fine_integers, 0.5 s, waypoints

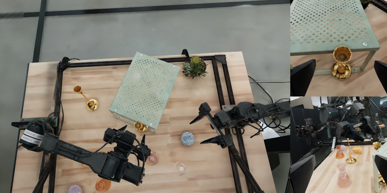R -66 -224 219, -34 94 4, 93 34 -16, 81. L -47 27 187, 71 -40 -58, -50 -86 -1, 79. Camera -161 -13 995, 31 -2 -95, -6 -100 0
-6567,-22392,21935,-10176,-12244,-8459,8060,-4714,2670,18685,25133,-6886,13034,7928

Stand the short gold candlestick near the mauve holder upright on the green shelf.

-6568,-22393,21944,-10174,-12242,-8459,8060,-4693,2764,18375,25462,-6175,13215,8060
